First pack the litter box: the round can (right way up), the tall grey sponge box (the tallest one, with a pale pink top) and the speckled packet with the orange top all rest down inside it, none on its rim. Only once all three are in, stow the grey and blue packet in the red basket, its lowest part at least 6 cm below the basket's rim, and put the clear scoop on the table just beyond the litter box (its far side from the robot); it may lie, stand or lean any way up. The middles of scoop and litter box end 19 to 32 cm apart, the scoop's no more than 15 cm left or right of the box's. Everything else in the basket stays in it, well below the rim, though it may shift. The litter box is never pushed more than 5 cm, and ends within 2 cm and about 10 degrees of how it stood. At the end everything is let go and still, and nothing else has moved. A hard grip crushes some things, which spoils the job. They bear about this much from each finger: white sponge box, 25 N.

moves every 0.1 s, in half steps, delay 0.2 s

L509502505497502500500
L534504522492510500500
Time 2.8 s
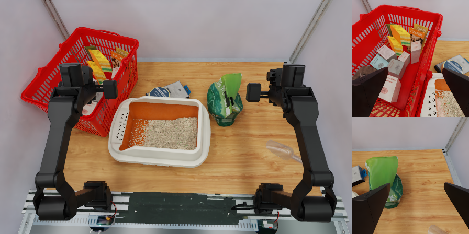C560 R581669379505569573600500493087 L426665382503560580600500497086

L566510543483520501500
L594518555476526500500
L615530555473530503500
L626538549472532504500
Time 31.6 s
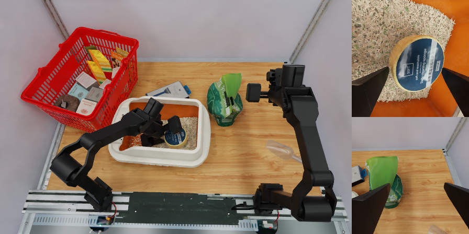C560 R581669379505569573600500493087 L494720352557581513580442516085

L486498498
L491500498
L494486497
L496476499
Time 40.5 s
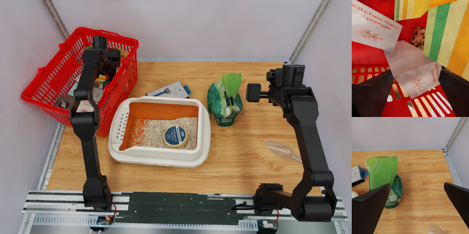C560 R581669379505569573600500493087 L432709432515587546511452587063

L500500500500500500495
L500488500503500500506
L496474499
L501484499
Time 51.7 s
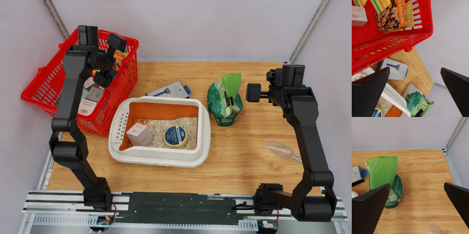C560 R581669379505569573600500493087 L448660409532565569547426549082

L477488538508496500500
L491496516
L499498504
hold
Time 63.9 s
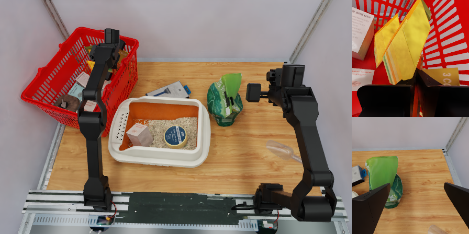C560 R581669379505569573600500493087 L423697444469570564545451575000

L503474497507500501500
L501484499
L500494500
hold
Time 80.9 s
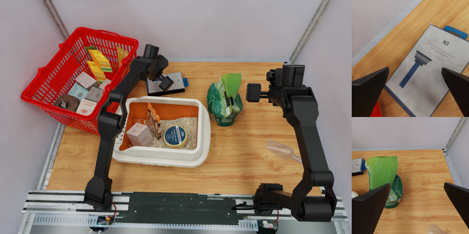C560 R581669379505569573600500493087 L478719436527582551565524428085

L490482491517540529500
L488482489516542530500
L487482488516542530500
L487484488516542530500
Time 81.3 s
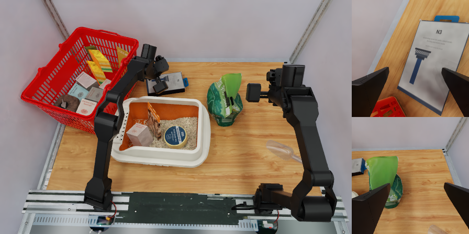C560 R581669379505569573600500493087 L475715435526581552537541417085

L488486486517542532500
L488484486517542532500
L487484488517540532500
L488482489516538530500
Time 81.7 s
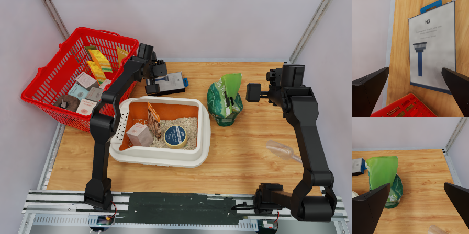C560 R581669379505569573600500493087 L473712434525581553501555416085

L488486489514538529500
L488484489514536529500
L488488489514534529500
L488490489514532526500
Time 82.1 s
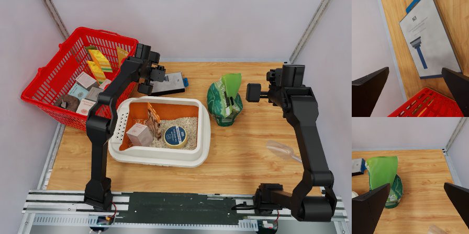C560 R581669379505569573600500493087 L471708432524580554467559427085

L491490489512530522500
L492490490511526521500
L491494492508522518500
L494492492508520515500
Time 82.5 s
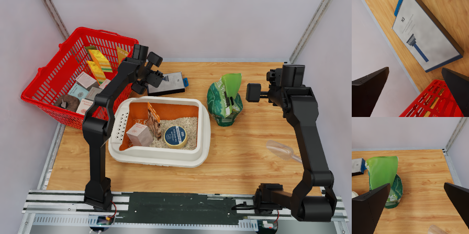C560 R581669379505569573600500493087 L469705430523580556442558442085

L495494493506516514500
L496498496505510510500
L499498499503506506500
hold
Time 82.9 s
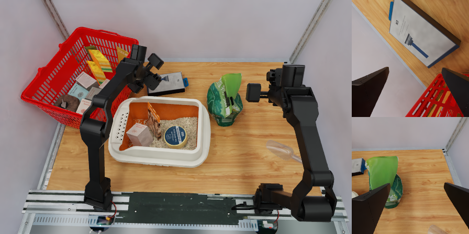C560 R581669379505569573600500493087 L468704429523579557430554454085

hold
hold
hold
hold
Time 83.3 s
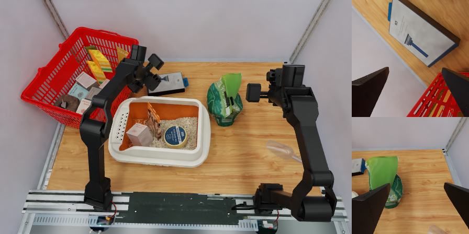C560 R581669379505569573600500493087 L468704429523579557428553455085

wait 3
R496498507500500503500
R484492523500502508500
R468480547502504515500
R451476569503506524500
R434474588503508530500
R416478602503508535500
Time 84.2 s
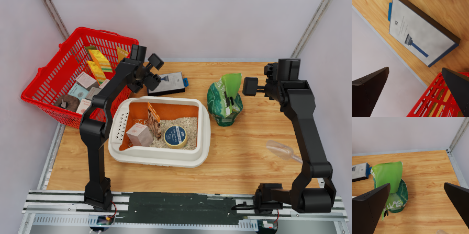C560 R576667386502568573599507491087 L468704429523579557428553455085

R398484607501508538500
R387492608498510541500
R376500601498510541500
R372512589498510541500
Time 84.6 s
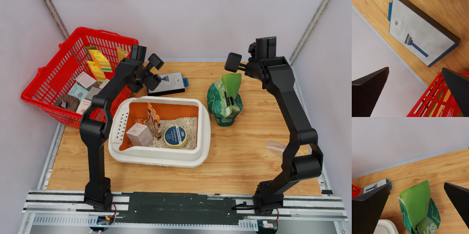C560 R559664406490567574594530485087 L468704429523579557428553455085

R372520576496508540500
R380526562495506536500
R398526545493504529500
R419522530495504520500
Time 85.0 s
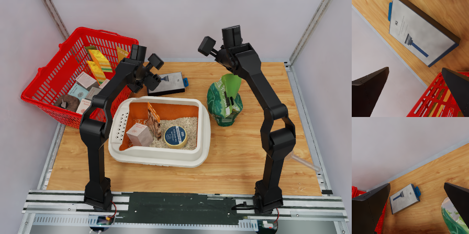C560 R533668424478564573581554477087 L468703429523579557428553455085

R453510517498502514500
R481502507
hold
hold
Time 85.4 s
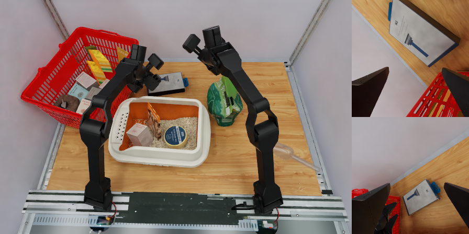C560 R520672429472563572573563473087 L468703429523579557428553455085

hold
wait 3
R493518510
R469566534495502506500
R445624558489502512500
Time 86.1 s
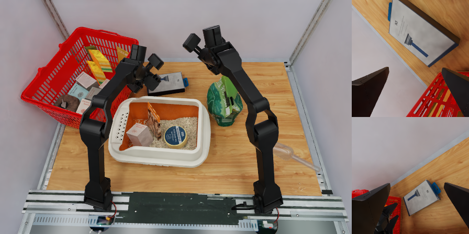C560 R520672430472563572573563474087 L468704429523579557428553455085

R428670567485504516500
R431682559487502518500
R444662541489502515500
R464608522492502509500
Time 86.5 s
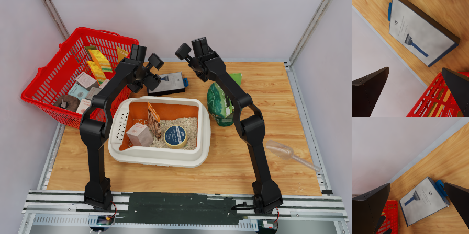C560 R509699440468566568567567467087 L468704429523579557428553455085

R486542509
R497502503
R500494503
hold
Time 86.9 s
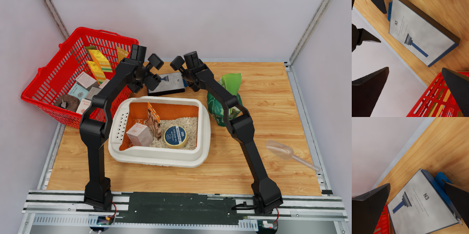C560 R503718443465567565563568463087 L468704429523579557428553455085

hold
hold
hold
R501510501
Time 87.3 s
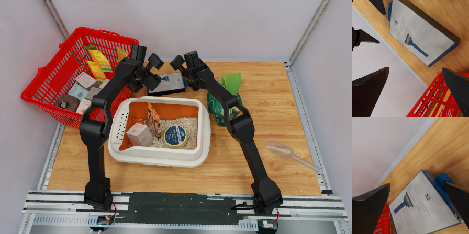C560 R503718444465567566563569463087 L468704429523579557428553455085

R501516501
R501516501
R500514500
R500514503
R500516503499500499500
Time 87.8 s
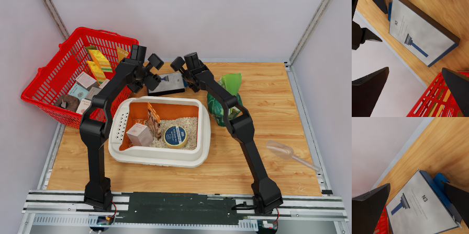C560 R503720444465567566563569463087 L468704429523579557428553455085

R501512501
R500512500
R499510501499498499500
R501514501
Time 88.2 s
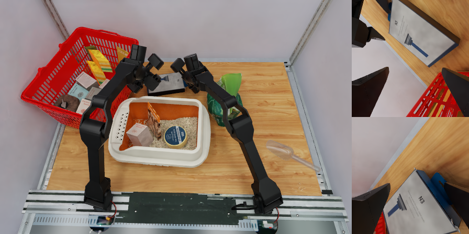C560 R503723444465567565563568463087 L468704429523579557428553455085

R503514500
R503516500
R503518500496500499500
R501518499
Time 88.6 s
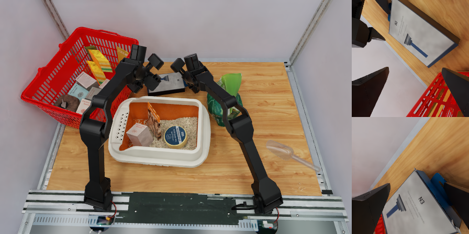C560 R504723444465567565563568463087 L468704429523579557428553455085

R501520501
R503522500
R501522499
R503526497494500497500
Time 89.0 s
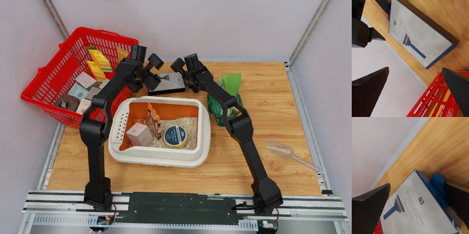C560 R504723445465567565563568463086 L468704429523579557428553455085

R504528498494500497500
R503528497
R503530497494500497500
R501524496
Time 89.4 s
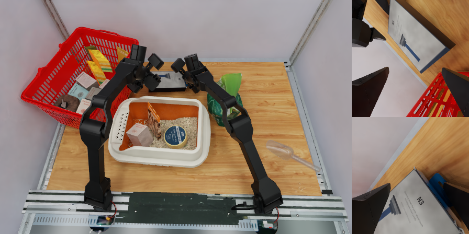C560 R504724445465568565563568463086 L468704429523579557428553455085

R501520496
R503518497
R501516496
R501516496
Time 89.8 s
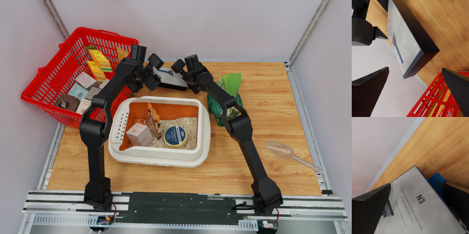C560 R504726445466568564563568462085 L468704429523579557428553455085

R500514497
R501514496
R501514496
R500514497
R500514497
R500514497
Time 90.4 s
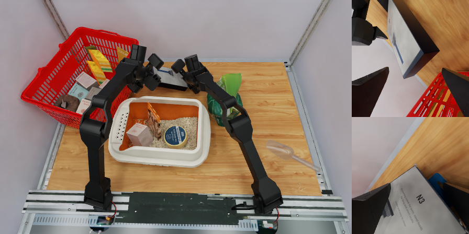C560 R504726445466568564563568462085 L468704429523579557428553455085

R501516496
R501514496
R500514497
R500514497
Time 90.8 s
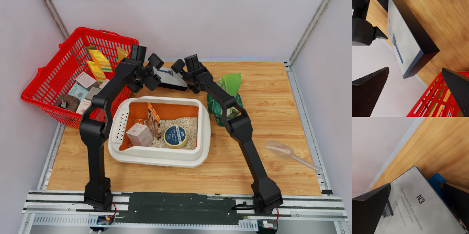C560 R504726445466568564563567462085 L468704429523579557428553455085

R500512497
R503514497
R500510497
R503516497
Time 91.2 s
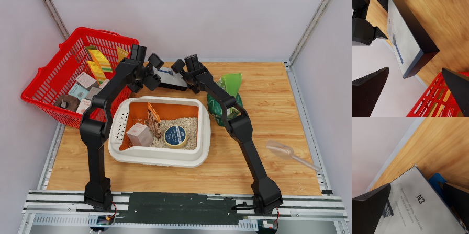C560 R504726445466568564563567462085 L468704429523579557428553455085

R500512497
R500514497
R500512497
R500512497
R501512496 L503510506
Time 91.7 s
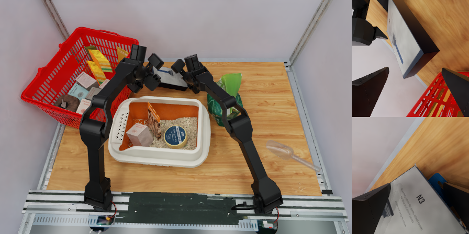C560 R504726445466568564563567462085 L468704429523579557428553455085

R501514496 L506518514
R500514497 L510520519
R500512497 L511518521
R503514497 L508522521
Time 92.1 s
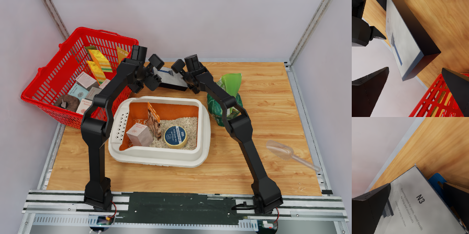C560 R504726445466568564563568462085 L469706431522579557428553455085

R501514496 L510520519500502497500
R503514497 L510520519
R503514497 L511520518
R500514497 L510520519
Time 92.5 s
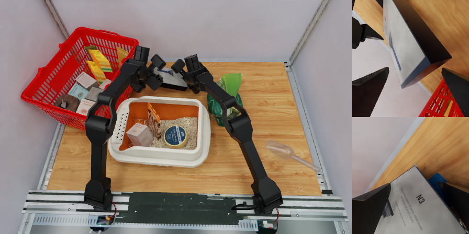C560 R504726445466568564563568462085 L470710435523579557428553455085

R501516496 L510522519
R500512497 L506510511501500499494
R500512497 L502502504500500500494
R501512499 L501498501500500500489
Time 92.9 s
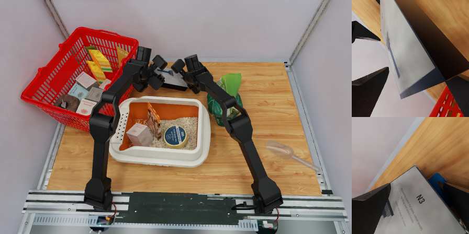C560 R504726445466568564563567462085 L472715438524579557428553455083

R501516496 L503498500500500500489
R498514496 L501498501500500500489
R498514496 L500500500500500500489
R500512497 L499498501500500500489
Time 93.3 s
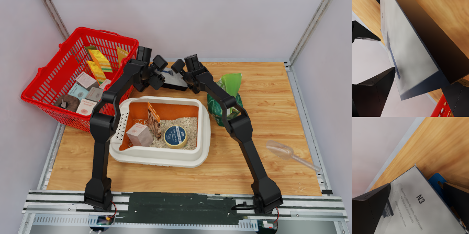C560 R504726445466568564563567462085 L472715438524579557428553455064

R501514496 L500498500500500500489
R503512497 L499498501501500499494
R501512496 L500502500500500500489
R501516496 L501502499500500500489
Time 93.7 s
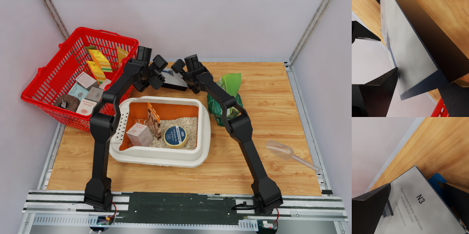C560 R504726445466568564563567462085 L472714438524579557428553456051

R500514497 L501500499500500500494
R500516497 L499502499500500500489
R500514497 L500502500500500500494
R500512497 L500502500500500500494
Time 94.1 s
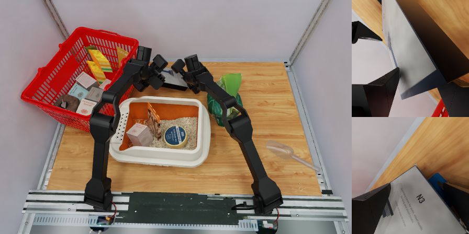C560 R504726445466568564563567462085 L472714438524578557428554456048

R506502497 L500502500500498500494
R506496497500500500500 L500502500500500500505
R506488497 L499490499
R506482497 L501478499
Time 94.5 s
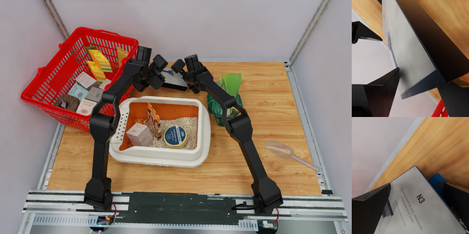C560 R504726445466569564563567462085 L472714438524578557428554456047

R503486497 L500482500
R503482500501500501500 L499480499
R506478500 L499470501500500500505
R503480500 L499476501
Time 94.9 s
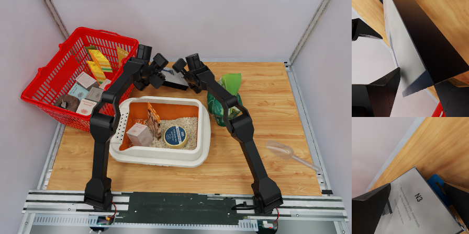C560 R506725444466570563564566461085 L473712438524579557428554456045

R503476500504500501500 L500472500501500499505
R504472501 L500470500503500500505
R501478501 L500476500
R501474501 L500472500503500500505
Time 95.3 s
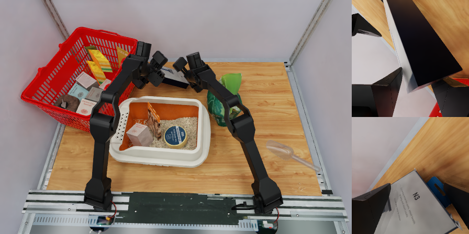C560 R506722444466569564563567461085 L472708438524579556428553455039

R504470501504500501500 L500468500501500499505
R503476503 L500472500
R500484503 L501484501503500500505
R499490501 L500486503
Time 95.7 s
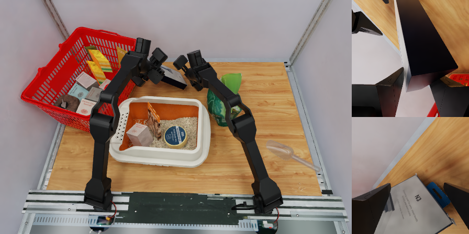C560 R507718444466568565563568462085 L472704438524579556428553455034

R500494500 L501484501500500500505
R500496500 L501482501
R497494500 L499484501503500500505
R500494500 L499482501
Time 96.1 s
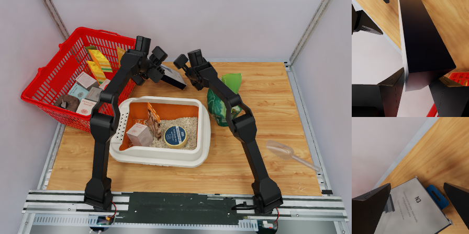C560 R507717444466568565563568462085 L472702438523579556428553455031

R499496501 L500482500503502500505
L501484501
L503492500
L501494501501500499505
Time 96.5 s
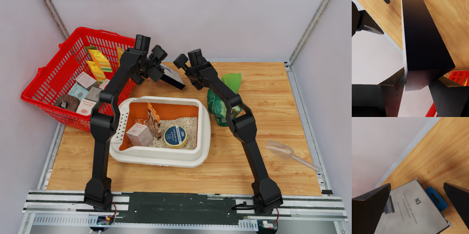C560 R507717444466567565563568463085 L472700438523579556428553455029

L501494501
L500490503
L503494500
L501492499
hold
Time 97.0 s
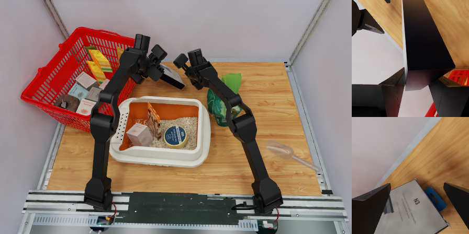C560 R507716445466567565563568463085 L472700438523579556428553455029

hold
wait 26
L497490489497496500500
L486460455490490502500
L477426412485480502500
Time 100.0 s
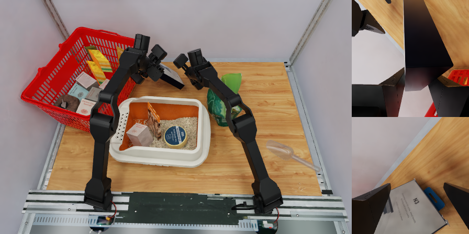C560 R507717445466567565563568463085 L472699438523579556428553455028

L465404377480474504500
L457406365480474504505
L458424376483476504500
L469454415489484503500
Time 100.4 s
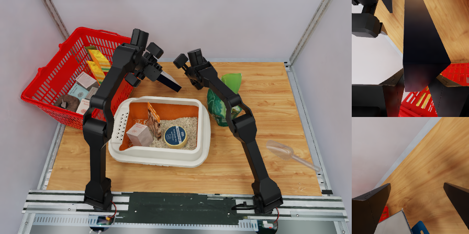C560 R507717445466567565563568463085 L467684419515585550434546441028

L487482464494492503500
L497498492
hold
hold
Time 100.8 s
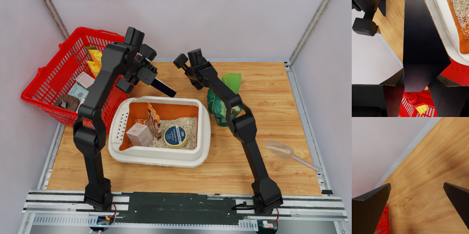C560 R507717445466567565563568463085 L462675405508588546439541432028

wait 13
L499498501
L493492502501494496500
L487484499504486490500
L480476498505478486500
